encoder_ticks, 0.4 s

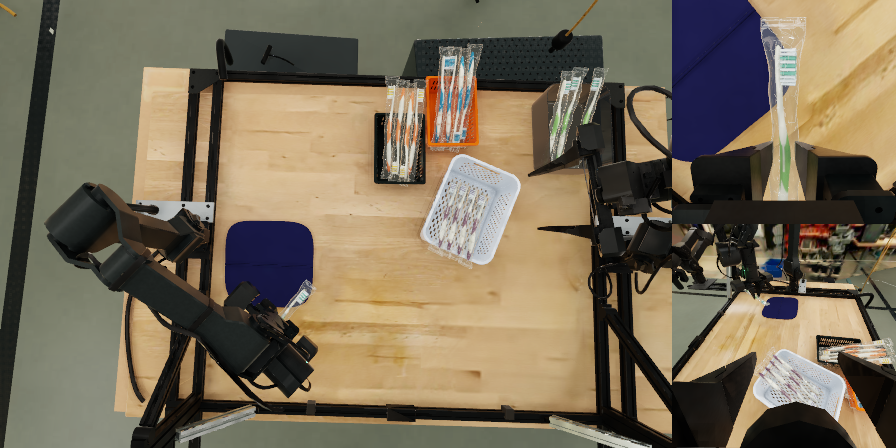R joints -27 58 58 -37 -31 -20, 57 -157 289, -14 84 -52, 99 15 -1, 79. L joints -41 87 54 -53 -2 88, -167 261 83, -2 -7 -100, -64 -76 7, 17. Camera -48 154 873, 10 0 -100, 3 -100 0
1735,2707,2707,1624,1693,1821,79,1583,3043,2663,1444,2026,3054,17

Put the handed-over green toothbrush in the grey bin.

1729,2744,2682,1696,1652,1865,73,1780,2806,2514,1672,1954,3267,0
